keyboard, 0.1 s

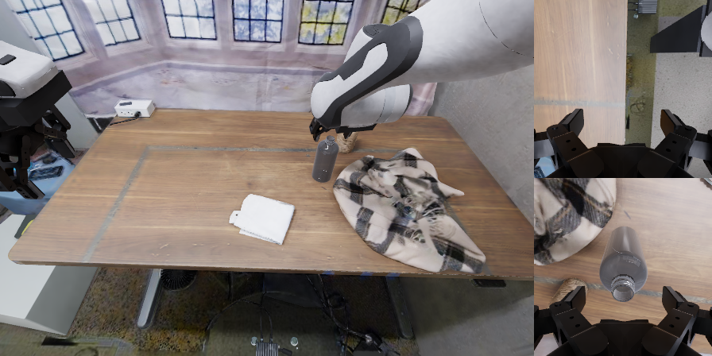R 196 462 601, -4 95 30, -99 1 -16, 85. L -350 304 290, -2 100 1, -2 1 -100, 85. Camera 637, 1 73 68, 100 -1 0

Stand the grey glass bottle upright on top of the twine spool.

R> d1 f2
